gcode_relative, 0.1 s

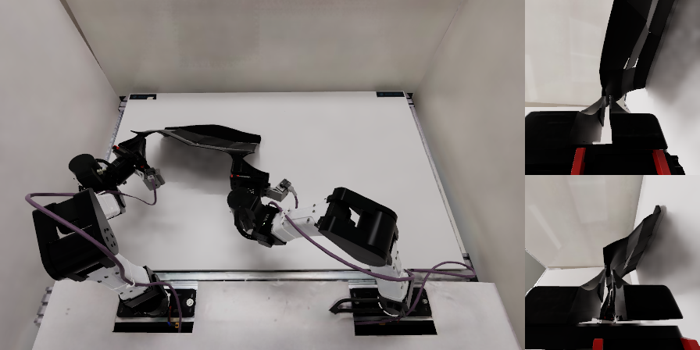R 346 90 166, 100 -6 -4, -3 5 -100, 9. L 412 369 183, 83 -56 -3, -11 -11 -99, 9. Camera -126 22 859, 52 1 -85, 0 -100 -1

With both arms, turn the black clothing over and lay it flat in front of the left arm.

T1 G91 G1 X-8.9 Y6.0 Z-8.3 A-0.1 B0.4 C0.5 S0.0
T2 G91 G1 X-10.1 Y5.5 Z-7.9 A0.0 B0.6 C0.3 S0.0
